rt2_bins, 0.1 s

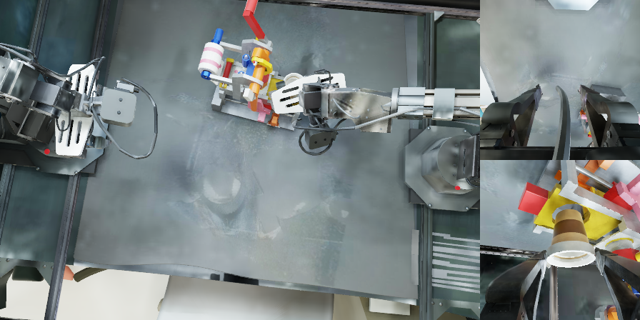R 137 -72 133, 47 18 -87, -36 93 0, 50. L -31 281 247, 1 -23 -97, 100 1 1, 47. Camera -196 22 919, 19 1 -98, 9 -100 1

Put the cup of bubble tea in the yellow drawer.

0 128 128 126 128 128 128 214 128 128 128 128 128 128 50
